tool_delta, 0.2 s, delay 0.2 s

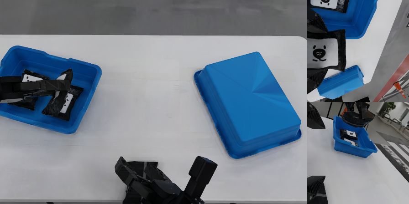R -52 703 202, -56 45 70, 66 75 6, 89. L -241 674 396, 75 55 37, 65 -72 -24, 70. Camera 845, 0 89 46, 100 0 0

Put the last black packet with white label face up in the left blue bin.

R478516495481497487501 L517458491520495510459
